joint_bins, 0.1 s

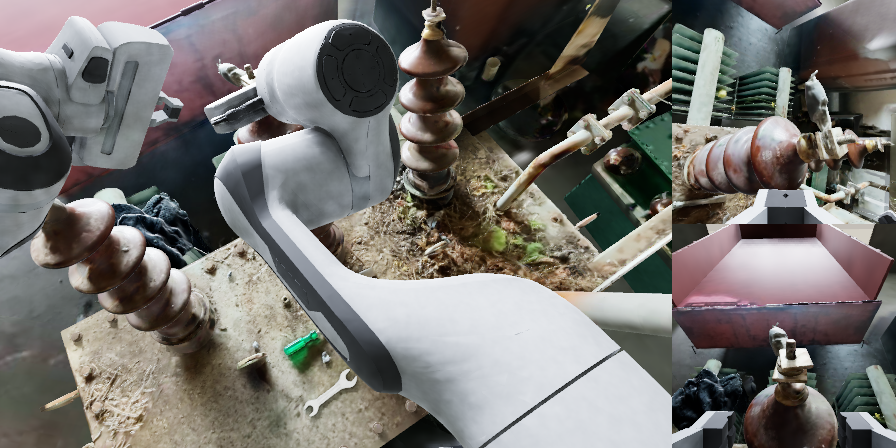R joints 15 -3 9 -110 9 153 34, 611 -6 548, 64 35 -68, 47 -88 -2, 56. L joints -9 -6 3 -109 -44 128 27, 607 142 530, 41 -60 -69, 37 -59 72, 0. Camera 211 -71 953, 41 -2 -91, -10 -100 -2

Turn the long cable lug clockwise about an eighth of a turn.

128 130 128 130 128 129 128 183 128 130 128 129 125 129 130 0
